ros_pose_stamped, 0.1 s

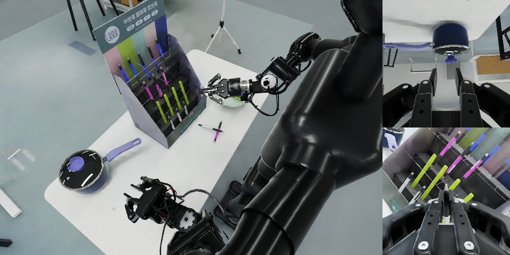R 410 -68 229, 84 46 -29, 54 -67 51, 10. L 365 413 209, 87 8 -49, -7 100 4, 30. Camera 103 451 860, 32 -45 -84, -82 -58 0
right_pose: {position: {x: 0.4101, y: -0.0681, z: 0.2290}, orientation: {x: 0.691, y: 0.406, z: 0.598, w: 0.017}}
right_gripper: {position: 0.0096}
left_pose: {position: {x: 0.3647, y: 0.4133, z: 0.2090}, orientation: {x: -0.020, y: 0.863, z: 0.034, w: 0.504}}
left_gripper: {position: 0.0301}

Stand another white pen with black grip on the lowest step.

right_pose: {position: {x: 0.4396, y: -0.0746, z: 0.2428}, orientation: {x: 0.740, y: 0.266, z: 0.617, w: -0.010}}
right_gripper: {position: 0.0000}
left_pose: {position: {x: 0.3646, y: 0.4131, z: 0.2087}, orientation: {x: -0.020, y: 0.863, z: 0.034, w: 0.504}}
left_gripper: {position: 0.0302}
